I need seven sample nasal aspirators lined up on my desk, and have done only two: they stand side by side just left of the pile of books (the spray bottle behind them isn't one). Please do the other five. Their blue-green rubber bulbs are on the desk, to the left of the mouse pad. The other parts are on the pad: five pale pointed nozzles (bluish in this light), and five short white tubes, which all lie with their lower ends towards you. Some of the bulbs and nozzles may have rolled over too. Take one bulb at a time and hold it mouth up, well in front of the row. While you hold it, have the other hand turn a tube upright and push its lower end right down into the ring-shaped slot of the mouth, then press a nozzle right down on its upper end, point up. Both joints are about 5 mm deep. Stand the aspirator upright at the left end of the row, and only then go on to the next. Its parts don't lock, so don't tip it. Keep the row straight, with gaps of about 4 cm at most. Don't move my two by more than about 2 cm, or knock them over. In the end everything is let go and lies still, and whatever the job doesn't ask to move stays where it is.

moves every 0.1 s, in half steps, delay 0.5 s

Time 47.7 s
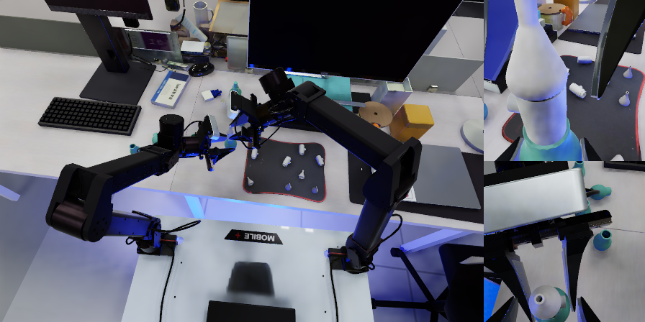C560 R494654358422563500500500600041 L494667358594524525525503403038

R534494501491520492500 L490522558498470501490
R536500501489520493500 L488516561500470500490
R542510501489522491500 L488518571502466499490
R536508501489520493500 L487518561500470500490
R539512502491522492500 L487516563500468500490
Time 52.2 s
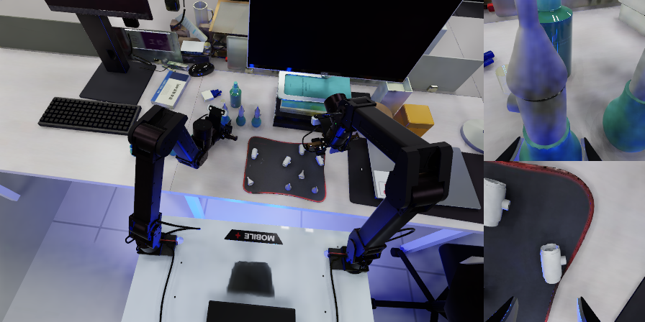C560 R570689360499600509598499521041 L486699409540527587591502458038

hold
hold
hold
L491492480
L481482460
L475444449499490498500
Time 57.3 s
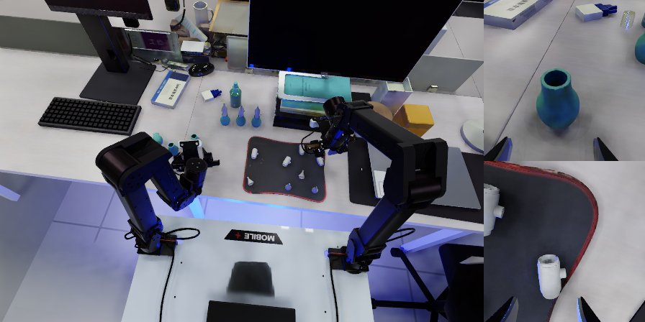C560 R571694361498600509597500523041 L458697374489531594599502511055

R500514500 L501504515
R499512498 L500508513
R501512497 L499508511
R501512497 L499508511
R499510496 L501504508
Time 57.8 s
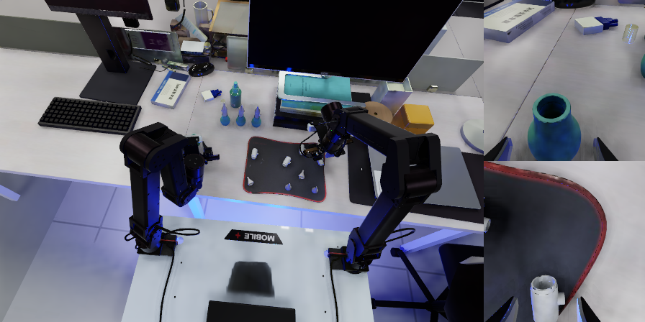C560 R571701362498600509597500526041 L457698381490525596599501510055

R499506496 L499504504
R501504497 L500504500
R501504497 L500504500
R501504496
R501502496
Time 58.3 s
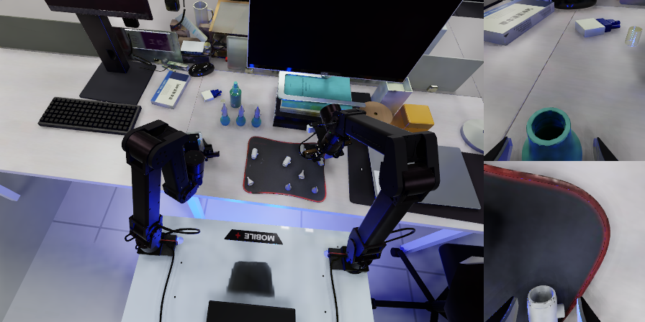C560 R571703363498600509597500526041 L457699384489525596599501511055

R501502496 L501504497
R499502496 L501504497
R499502496
R501502496
R501502496
R501502496
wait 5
R500500500500498500460 L500500500502500499460
R500498500500498500460 L500500500502500499460
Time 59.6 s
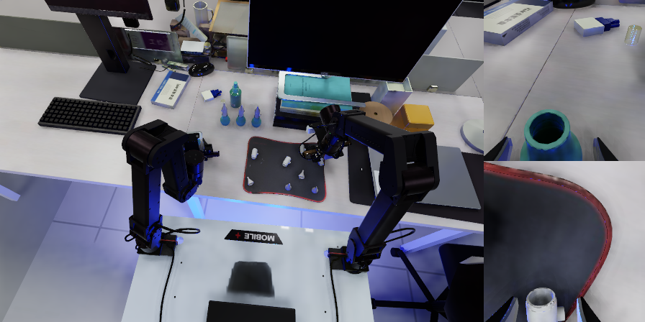C560 R571704362498600509597500526041 L457699384490526596600502510055

R500498500500500500475 L501496502502500499460
R500500500500500500477 L501494502502500499464
R500500500500500500478 L501496502502500499464
R500498500500500500478 L501496502502500499464
R496478501509490510490 L504474499502516499490
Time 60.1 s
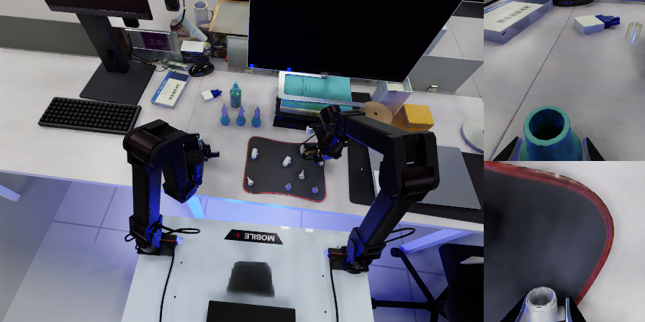C560 R571704362498600509596500527025 L457700384490526596600502510039

R492458501520480517490 L508452497502532499490
R482446504528474522490 L517438494502542499490
R475446506528472522490 L525444487501544502490
R466446505526472523490 L532450481499546503490
R461446504526472523490 L535454478499546503490
R454444502527472525490 L540458474499546503490
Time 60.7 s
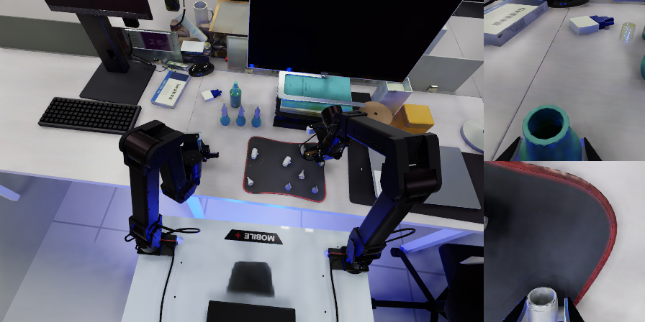C560 R570702362494599512595502530023 L457697384496526597600502503038

R450444502529472524490 L543460471497544503490
R444444502529472524490 L545462470499544503490
R439444501529472524490 L546464468499544503490
R435444500527472525490 L548468465499544503490
R432444499527472525490 L548468465501544502490
